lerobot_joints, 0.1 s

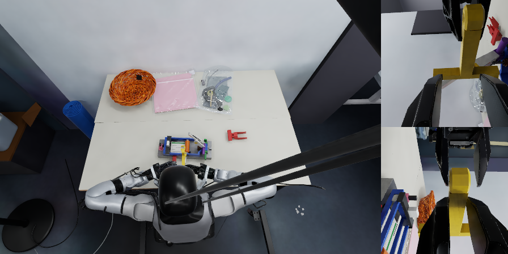R joints -40 -83 70 -41 -37 -4 -22, 182 -12 163, 31 95 -3, -1 3 100, 14. L joints -49 92 -77 -40 36 -9 40, 197 40 172, 36 -93 -1, 0 1 -100, 31. Camera -104 -33 1046, 49 -1 -87, -5 -100 -2
{"right_j1.pos": -39.7, "right_j2.pos": -82.9, "right_j3.pos": 70.2, "right_j4.pos": -41.0, "right_j5.pos": -37.1, "right_j6.pos": -4.1, "right_j7.pos": -22.3, "right_grip.pos": 17, "left_j1.pos": -48.6, "left_j2.pos": 91.8, "left_j3.pos": -76.5, "left_j4.pos": -39.5, "left_j5.pos": 36.0, "left_j6.pos": -8.5, "left_j7.pos": 39.6, "left_grip.pos": 38}

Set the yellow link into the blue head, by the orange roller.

{"right_j1.pos": -39.3, "right_j2.pos": -82.9, "right_j3.pos": 70.0, "right_j4.pos": -42.7, "right_j5.pos": -37.3, "right_j6.pos": -3.1, "right_j7.pos": -22.7, "right_grip.pos": 0, "left_j1.pos": -48.7, "left_j2.pos": 91.7, "left_j3.pos": -76.7, "left_j4.pos": -39.2, "left_j5.pos": 35.6, "left_j6.pos": -9.2, "left_j7.pos": 39.7, "left_grip.pos": 37}
